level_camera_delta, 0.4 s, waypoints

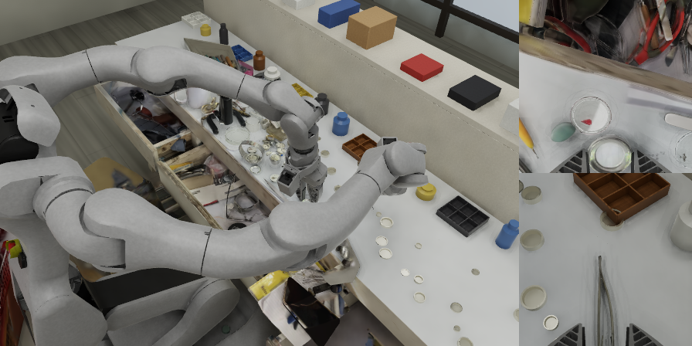R 302 933 894, 0 82 58, 100 0 -1, 29. L 133 981 899, 13 98 17, -80 0 61, 30. Camera 999, 0 70 72, 100 0 0

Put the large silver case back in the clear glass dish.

R500499500500500500501 L499486498500500500491
